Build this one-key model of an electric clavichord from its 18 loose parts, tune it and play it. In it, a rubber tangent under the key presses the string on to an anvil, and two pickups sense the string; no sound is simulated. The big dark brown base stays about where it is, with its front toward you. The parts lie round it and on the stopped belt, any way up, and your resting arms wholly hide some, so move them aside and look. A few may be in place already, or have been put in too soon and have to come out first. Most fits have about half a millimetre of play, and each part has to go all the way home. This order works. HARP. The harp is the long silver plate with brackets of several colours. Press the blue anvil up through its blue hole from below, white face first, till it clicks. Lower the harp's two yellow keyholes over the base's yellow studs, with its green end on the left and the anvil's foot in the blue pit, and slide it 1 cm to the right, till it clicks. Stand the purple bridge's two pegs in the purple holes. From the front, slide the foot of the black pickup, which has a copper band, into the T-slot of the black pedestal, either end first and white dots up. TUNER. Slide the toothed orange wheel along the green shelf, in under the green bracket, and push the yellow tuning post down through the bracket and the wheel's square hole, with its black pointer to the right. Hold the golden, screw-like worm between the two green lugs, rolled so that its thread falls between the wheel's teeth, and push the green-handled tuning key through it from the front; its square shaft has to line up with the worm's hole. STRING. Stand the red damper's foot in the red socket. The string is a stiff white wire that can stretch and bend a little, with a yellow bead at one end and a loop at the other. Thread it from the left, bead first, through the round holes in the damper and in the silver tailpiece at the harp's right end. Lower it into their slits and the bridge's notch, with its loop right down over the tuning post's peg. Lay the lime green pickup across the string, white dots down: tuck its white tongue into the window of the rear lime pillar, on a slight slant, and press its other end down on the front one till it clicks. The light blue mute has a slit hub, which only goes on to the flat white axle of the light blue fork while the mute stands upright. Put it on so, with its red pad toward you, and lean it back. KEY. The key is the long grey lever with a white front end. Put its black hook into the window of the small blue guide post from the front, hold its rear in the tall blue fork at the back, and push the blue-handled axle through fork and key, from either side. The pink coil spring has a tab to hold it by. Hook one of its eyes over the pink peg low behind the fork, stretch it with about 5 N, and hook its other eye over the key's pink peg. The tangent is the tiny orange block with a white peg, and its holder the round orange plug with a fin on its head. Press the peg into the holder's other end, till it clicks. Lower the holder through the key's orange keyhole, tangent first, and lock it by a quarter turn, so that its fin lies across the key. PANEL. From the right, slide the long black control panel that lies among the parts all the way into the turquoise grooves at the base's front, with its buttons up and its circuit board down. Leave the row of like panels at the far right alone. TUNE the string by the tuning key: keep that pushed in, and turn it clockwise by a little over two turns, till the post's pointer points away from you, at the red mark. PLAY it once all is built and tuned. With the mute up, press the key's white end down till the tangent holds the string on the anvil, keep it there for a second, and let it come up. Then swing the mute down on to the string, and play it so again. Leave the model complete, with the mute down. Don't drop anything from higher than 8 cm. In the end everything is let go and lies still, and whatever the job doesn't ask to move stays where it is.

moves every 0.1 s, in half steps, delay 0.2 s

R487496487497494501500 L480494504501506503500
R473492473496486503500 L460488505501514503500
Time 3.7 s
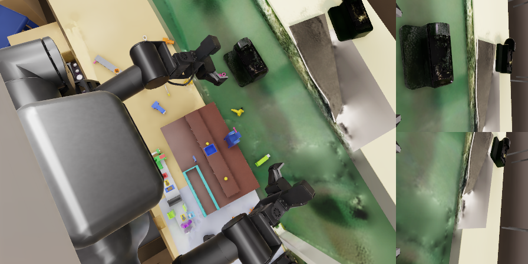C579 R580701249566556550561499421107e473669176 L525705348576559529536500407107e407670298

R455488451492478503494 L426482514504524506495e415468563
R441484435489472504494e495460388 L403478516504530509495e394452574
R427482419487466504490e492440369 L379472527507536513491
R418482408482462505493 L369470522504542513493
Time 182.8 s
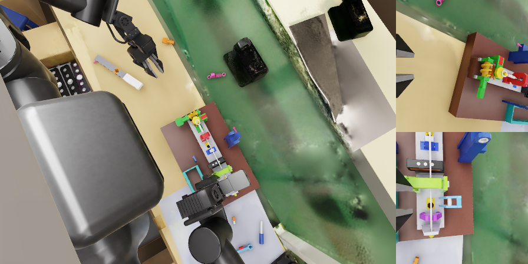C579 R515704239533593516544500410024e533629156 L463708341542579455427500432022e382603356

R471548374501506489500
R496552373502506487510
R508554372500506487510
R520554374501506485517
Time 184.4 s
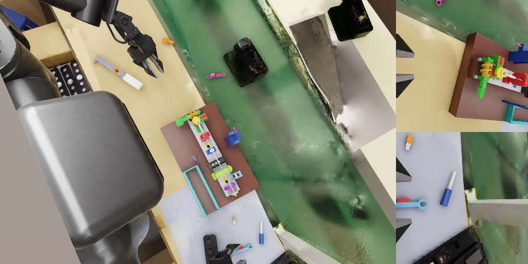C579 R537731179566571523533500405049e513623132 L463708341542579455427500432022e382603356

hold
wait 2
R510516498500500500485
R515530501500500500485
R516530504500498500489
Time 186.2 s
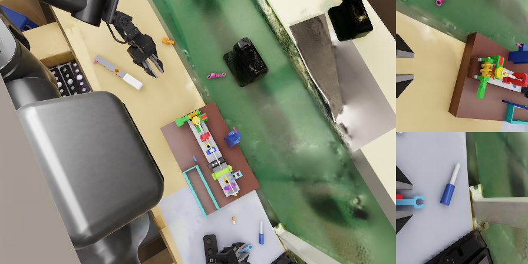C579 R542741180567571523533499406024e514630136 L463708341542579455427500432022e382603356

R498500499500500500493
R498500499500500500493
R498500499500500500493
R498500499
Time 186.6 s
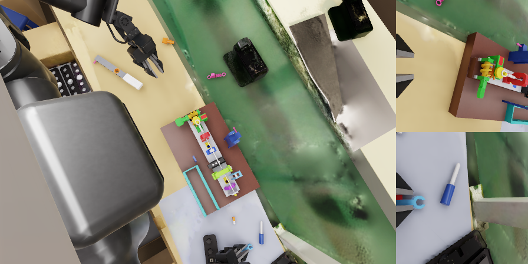C579 R542741180567571523533500406014e514630136 L463708341542579455427500432022e382603356

R500500500
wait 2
R500480500
R498460499
R473448509500492500490
R443444521500484500490
R410448529499476502490
R392450533499472502490
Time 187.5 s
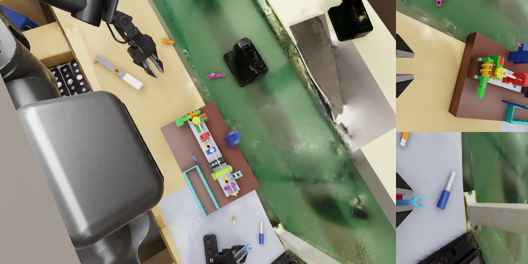C579 R538733182566570526537499407014e513625133 L463708341542579455427500432022e382603356

R382458540501470503490
R382464544501470503490
R387476557499470502490
R387486569499470502490
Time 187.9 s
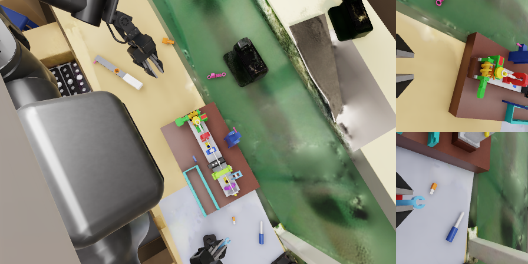C579 R517723190559570540556499417014e512621130 L463708341542579455427500432022e382603356

R393494585501468503490e487538512
R396498589501468503490e486544515
R402498594501470503490
R404498598501470503490
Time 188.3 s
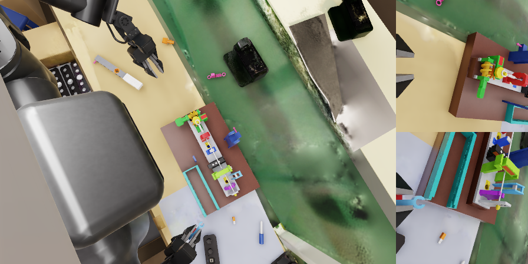C579 R494721204548571552574498433014e510627132 L463708341542579455427500432022e382603356

R412494606504470502490
R416494610504470502490
R425496615504468502490
R432500618503468499490e488564561
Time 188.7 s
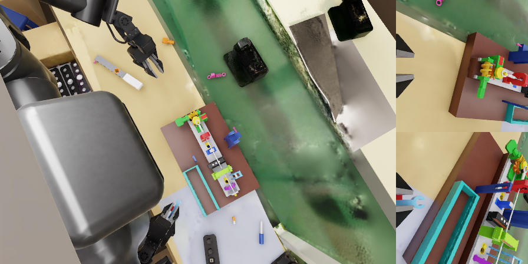C579 R475721224535572560587499451014e509638139 L463708341542579455427500432022e382603356

R450518623503468499490e488564568
R461534623504470502490
R483548610503472499490
R497552599503474499490
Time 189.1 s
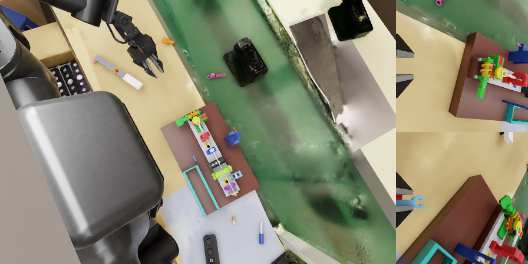C579 R461724246519572567596500473014e508651152 L463708341542579455427500432022e382603356

R501546579501480498490
R503536566502484496490
R501524543501488498490
R505516527499494497490e494508517
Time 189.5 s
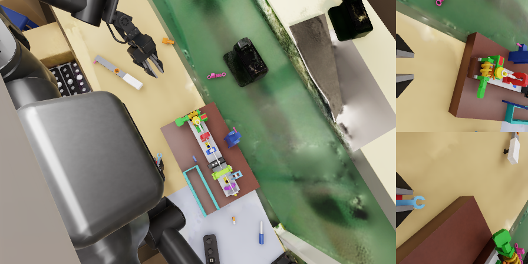C579 R459734264507571570600501490014e509659167 L463708341542579455427500432022e382603356

R503508513e493504505
R499502506
hold
hold
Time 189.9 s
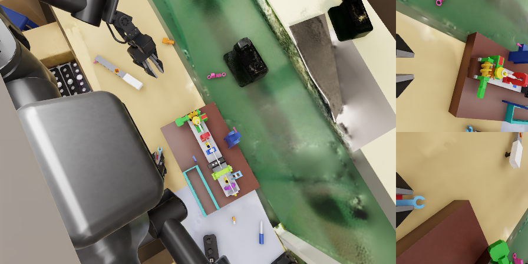C579 R459737269505571570600499494014e508660171 L463708341542579455427500432022e382603356

hold
R500506500
R500512500
R500516500
R500514500
R500510500
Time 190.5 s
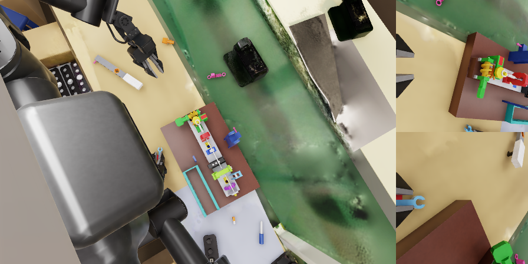C579 R459738269505571570600499494014e507661172 L463708341542579455427500432022e382603356

R497508501
R497504501
hold
hold
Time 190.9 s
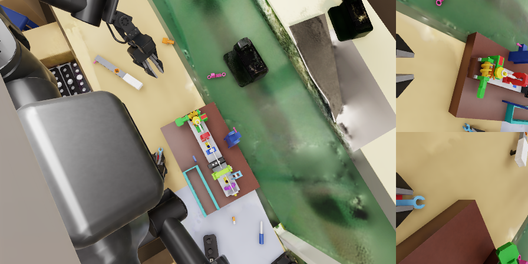C579 R459741269505571570600499494014e507661172 L463708341542579455427500432022e382603356

hold
R500500500502498501514
R500500500502498501513
R503502499500500500510
hold
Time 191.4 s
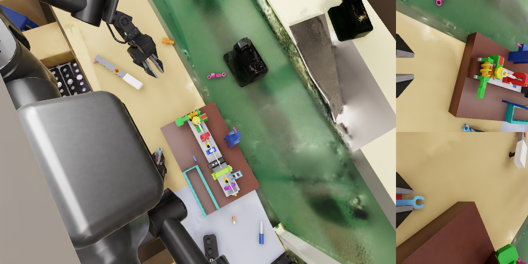C579 R458741269504571571600500495019e507661172 L463708341542579455427500432022e382603356

hold
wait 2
R499480493
R499462484
R496452480500500500505
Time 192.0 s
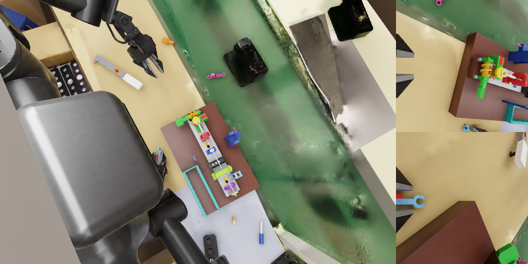C579 R459740269504571571600500495025e507661171 L463708341542579455427500432022e382603356

R496454480500500500505
R496470489
R499490497
hold
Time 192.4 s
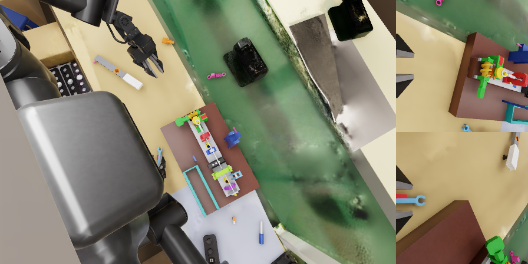C579 R459732266504571571600499495029e510658168 L463708341542579455427500432022e382603356

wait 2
R506490487 L499502479502504501500
R516482477497498501500 L497502461504510502500
R534468454496496500500 L497498429508518502500
R546454440498496499500 L498498410512522504500
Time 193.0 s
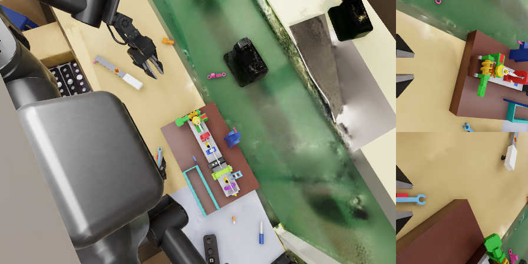C579 R460730264504571570600500495029e511656165 L463709339540580455425500434022e382603356

R559444422496494498500 L498496383512528504500
R565438414496494500500 L497496371513534504500
R573436411496494500500e517386399 L496496364513536506511
R573438411494494499500e498376396 L495496361513536506511
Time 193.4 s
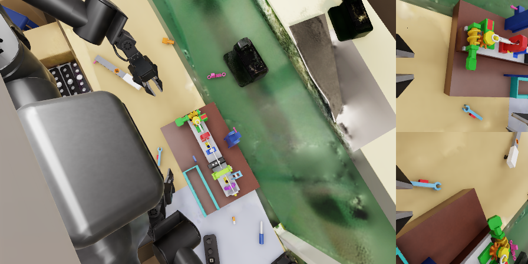C579 R469721251501573568600500499029e518643153 L462709321530585458415504447022e385603357

R579450408495496497500 L494496360511536505520
R584462408495496497500 L491496357511538505514
R588482403493496496500 L490526372513538506514
R592492405496496496500 L493550380513542506508
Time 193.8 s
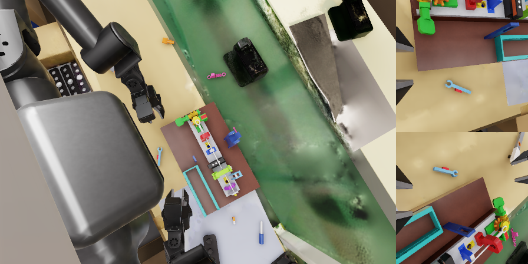C579 R483710232497575566600501504029e518619134 L462709296517591462405505468039e404608363

R596502401493496496500 L492572404512536508500
R598504401493496496500 L495580421511532505500
R602502408496496496500 L493572443509524504500
R604504407493496496500 L495556453507520504500e555558447
